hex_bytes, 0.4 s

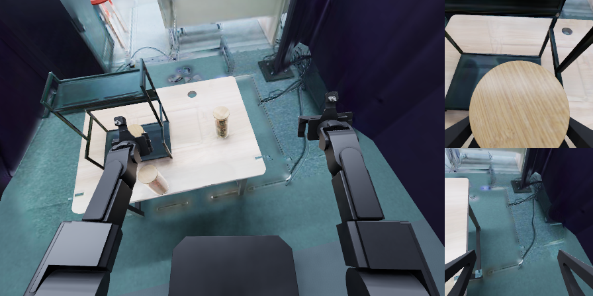R 296 522 385, 11 55 83, 99 -15 -3, 99. L -315 601 359, -17 64 75, 97 -2 23, 65. Base. Camera 790, -2 88 47, 100 2 0

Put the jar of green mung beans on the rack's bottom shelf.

80080080080080080001E7A16B69EE81E7EB7D6C24800800800
